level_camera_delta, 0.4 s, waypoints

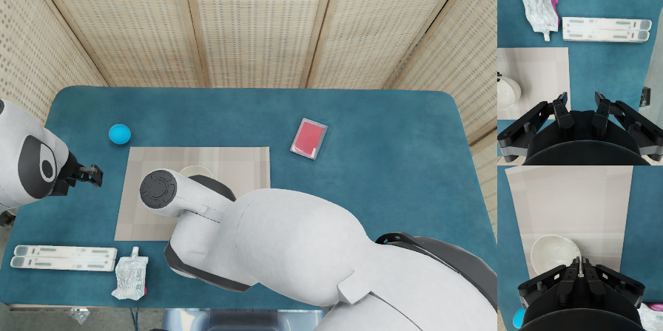R -154 816 225, 0 98 19, -1 19 -98, 6. L -424 735 260, 0 100 0, -100 0 0, 60. Camera 874, 0 92 39, 100 0 0

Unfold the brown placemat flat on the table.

R500501500500500500523 L500500501500500500500
